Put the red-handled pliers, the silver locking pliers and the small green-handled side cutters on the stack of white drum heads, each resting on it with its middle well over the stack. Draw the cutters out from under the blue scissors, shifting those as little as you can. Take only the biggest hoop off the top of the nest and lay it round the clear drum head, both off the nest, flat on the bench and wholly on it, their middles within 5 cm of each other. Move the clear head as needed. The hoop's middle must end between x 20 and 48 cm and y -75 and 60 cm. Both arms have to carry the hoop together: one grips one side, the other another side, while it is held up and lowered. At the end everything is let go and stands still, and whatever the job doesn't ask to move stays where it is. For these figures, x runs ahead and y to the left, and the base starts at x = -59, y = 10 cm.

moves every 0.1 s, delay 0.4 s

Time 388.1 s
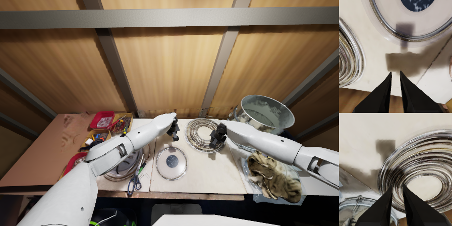C549 R593701347502600498423503564023e645603265 L508699364499600499403499477019e437619287 E500549

R532507503501499500492 L536499517500511500500
R526512497500498499500 L533498514501510500500
R518509497 L526498510501508500500e528485512
R510508499 L516505507500505500500e521487510
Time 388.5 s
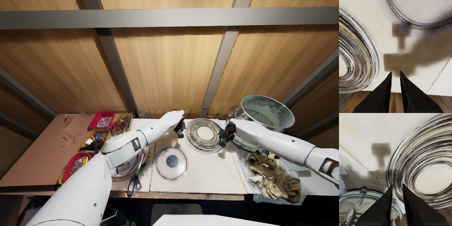C549 R607699351500600501421500561020e649601261 L521700371500600499400500494018e451617293 E500549

R505508500 L508507507
R503508500 L503508507501502500500
R501508498 L503509503
R499507498 L503509501
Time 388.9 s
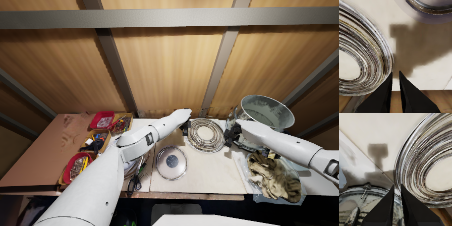C549 R615702350501600501420500560015e651600259 L532702375500600499400500506015e463613297 E500549

R499507499 L506507500500502500500e511493504
R500506499 L506507500e511492505
R500506499 L505504503500502500500
R500505499 L505499505
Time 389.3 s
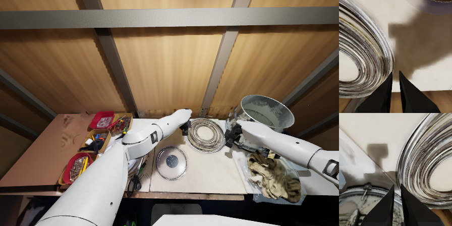C549 R617705350501600501420500561015e650601259 L531705378500600500400500506015e468611298 E500549

R500504499 L504498503
R499502500 L503500500
R499502500 L503501499
R499502500 L502501499
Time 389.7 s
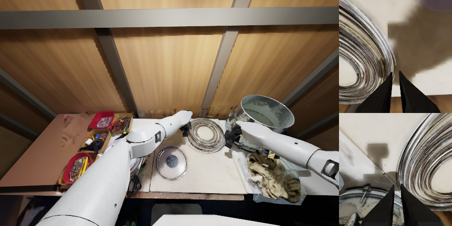C549 R617706350501600501420500561015e650601259 L532707378500600500400500508015e471610299 E500549

L502500499
L502500499
hold
hold
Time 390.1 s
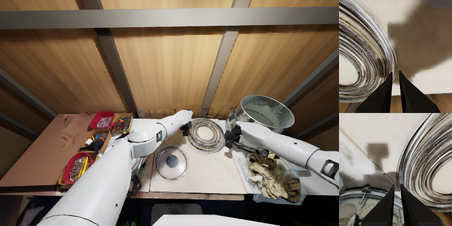C549 R617707350501600501420500560015e650602259 L533707378500600500400500509015e472609299 E500549

hold
hold
hold
R498506501 L502507500
R496512502 L503513500
